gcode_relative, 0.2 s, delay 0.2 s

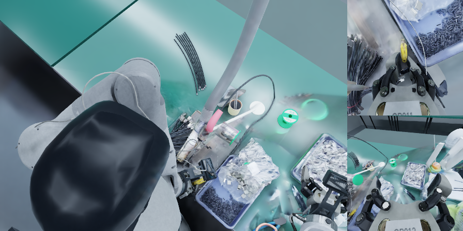R 453 -346 261, 93 24 -29, 25 -97 -1, 126. L 244 -64 18, 49 -21 -85, -50 -86 -7, 13. Camera 17 -169 1094, 31 28 -91, 67 -74 0

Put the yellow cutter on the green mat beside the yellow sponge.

T1 G91 G1 X-0.4 Y-0.8 Z-4.9 A-1.2 B3.4 C1.9 S72.6
T2 G91 G1 X-11.7 Y6.4 Z26.8 A1.3 B1.2 C-1.2 S7.2
